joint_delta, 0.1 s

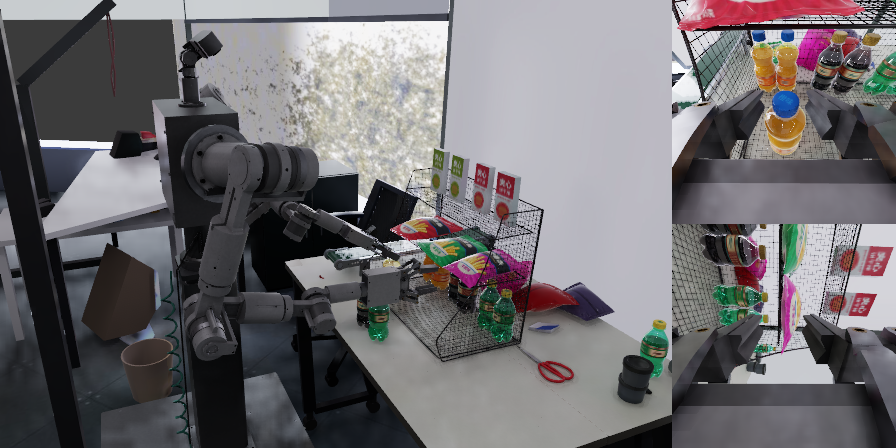R joints 83 -115 -78 -88 10 -14 -116, 510 -252 217, 100 0 -3, 3 3 100, 46. L joints 49 100 -20 -74 22 88 -90, 551 63 158, 84 -1 -54, -1 -100 0, 47. Camera -236 -1394 862, 35 87 -34, 93 -38 0

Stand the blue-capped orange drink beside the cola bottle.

R500500500500500500500502 L496495506497493499495501
